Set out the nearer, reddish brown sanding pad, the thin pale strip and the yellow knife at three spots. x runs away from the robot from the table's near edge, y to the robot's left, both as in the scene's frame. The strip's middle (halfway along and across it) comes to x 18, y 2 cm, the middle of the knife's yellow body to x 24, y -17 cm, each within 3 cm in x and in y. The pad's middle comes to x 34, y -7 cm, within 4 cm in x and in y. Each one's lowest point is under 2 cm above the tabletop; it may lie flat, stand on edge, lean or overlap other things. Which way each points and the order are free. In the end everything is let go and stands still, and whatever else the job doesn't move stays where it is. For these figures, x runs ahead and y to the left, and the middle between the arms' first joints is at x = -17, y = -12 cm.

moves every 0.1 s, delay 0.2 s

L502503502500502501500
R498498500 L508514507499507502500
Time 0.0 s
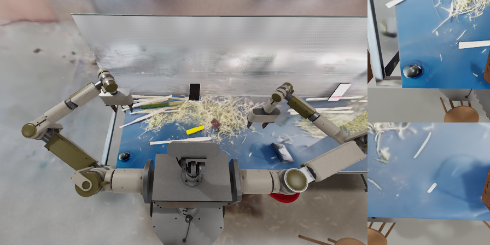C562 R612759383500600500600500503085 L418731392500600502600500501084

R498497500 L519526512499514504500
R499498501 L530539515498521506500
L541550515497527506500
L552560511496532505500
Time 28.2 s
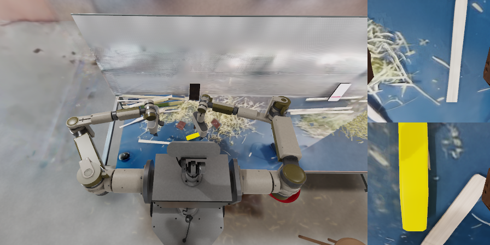C562 R530794389500600499539499408084 L458783388500600501492501400083

R518480502
R509490501
R502497501
hold
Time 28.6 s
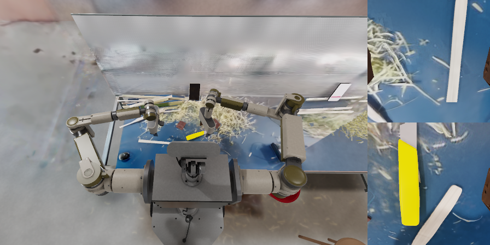C562 R538786389500600499539499408084 L458783388500600501492501400083

hold
hold
hold
hold
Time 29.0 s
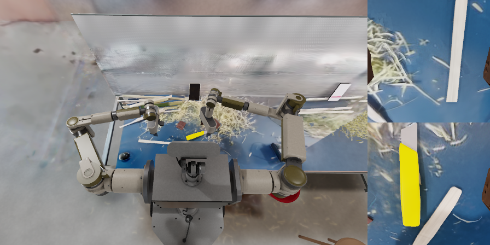C562 R538785389500600499539499408084 L458783388500600501492501400083

hold
hold
hold
hold
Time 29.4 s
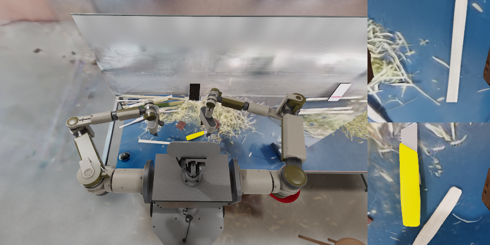C562 R538785389500600499539499408084 L458783388500600501492501400083

hold
hold
hold
hold
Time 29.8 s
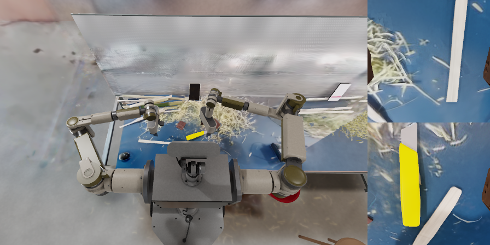C562 R538785389500600499539499408084 L458783388500600501492501400083

done
